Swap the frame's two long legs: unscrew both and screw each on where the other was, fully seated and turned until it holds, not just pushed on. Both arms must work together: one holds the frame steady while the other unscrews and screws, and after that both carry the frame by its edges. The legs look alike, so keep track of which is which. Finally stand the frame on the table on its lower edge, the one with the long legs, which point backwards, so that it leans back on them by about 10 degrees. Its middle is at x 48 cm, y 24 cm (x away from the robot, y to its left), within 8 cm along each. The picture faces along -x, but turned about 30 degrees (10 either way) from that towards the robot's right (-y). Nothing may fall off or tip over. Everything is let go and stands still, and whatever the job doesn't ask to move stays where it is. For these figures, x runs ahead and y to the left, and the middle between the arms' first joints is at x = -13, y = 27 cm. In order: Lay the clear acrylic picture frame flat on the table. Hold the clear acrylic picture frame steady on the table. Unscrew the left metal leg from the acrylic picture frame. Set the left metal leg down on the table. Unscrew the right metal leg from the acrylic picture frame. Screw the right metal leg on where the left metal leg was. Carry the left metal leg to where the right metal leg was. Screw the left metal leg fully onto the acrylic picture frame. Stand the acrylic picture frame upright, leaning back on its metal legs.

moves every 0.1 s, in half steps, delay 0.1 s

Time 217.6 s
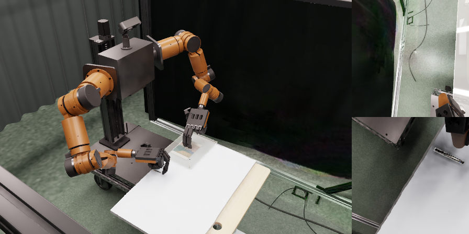C534 R477830597516599499430512571041e396768546 L532829685516591539525534410151e543783787

R495502503505522514500
R497504502503518515500
R497502502503514512500
R497502502502510506500
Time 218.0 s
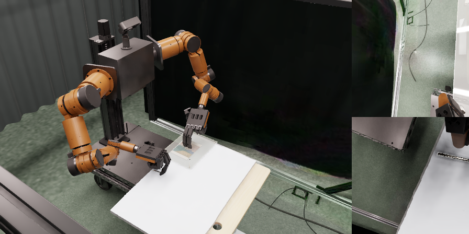C534 R476830596503600500443502582041e396772551 L532829685516591539525534410151e543783787

R498504501
R500506500501502502500
R500506500
R500504500501504502500
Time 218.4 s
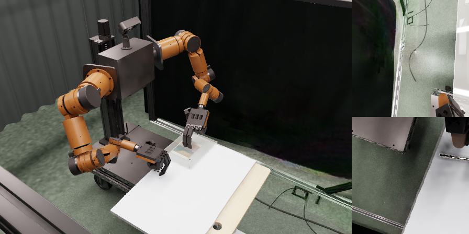C534 R475831597502600500445501583041e397773553 L532829685516591539525534410151e543783787

R500504500
R498504501499502503500
R497504499
R500504500501504502500
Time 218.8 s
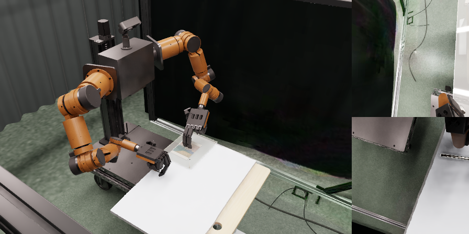C534 R475832597500600500447500584041e397774554 L532829685516591539525534410151e543783787

hold
R500502500
R500504500
R500506500
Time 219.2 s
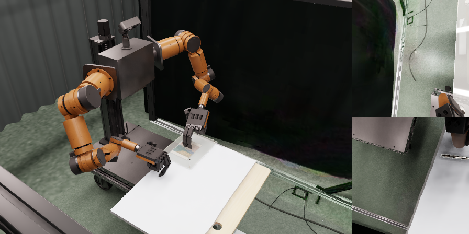C534 R475833596499600500448499585041e397774555 L532829685516591539525534410151e543783787

hold
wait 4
R500502500
hold
R500502500
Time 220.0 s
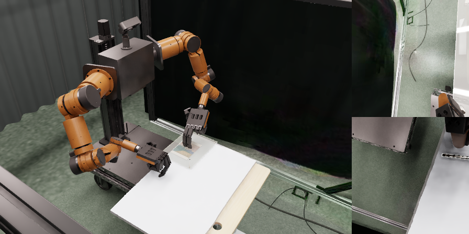C534 R475834596499600500448499585041e397774555 L532829685516591539525534410151e543783787

R500504500
R500504500
R500504500
hold
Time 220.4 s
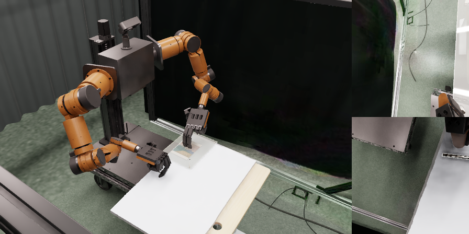C534 R475834596499600500448499585041e397774556 L532829685516591539525534410151e543783787

R500504500
hold
R500500500
hold
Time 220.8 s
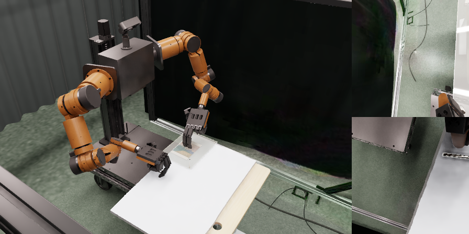C534 R475835596499600500448499585041e397774556 L532829685516591539525534410151e543783787

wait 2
R498500501
R496498501
hold
R497500502
R497500502
R497500502
